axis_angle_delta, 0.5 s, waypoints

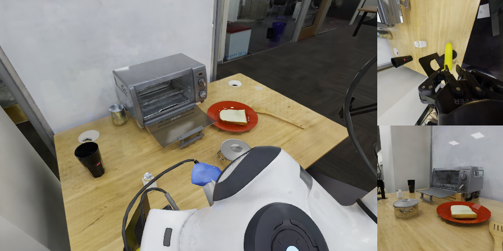R 435 316 149, 44 -12 -89, -84 30 -45, 30. Camera 324 431 615, 39 -65 -65, -86 -51 0

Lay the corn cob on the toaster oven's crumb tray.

position: 1.6 -0.2 -5.3; rotation: -0.62 0.70 -0.36 2.7; gripper: 3.0
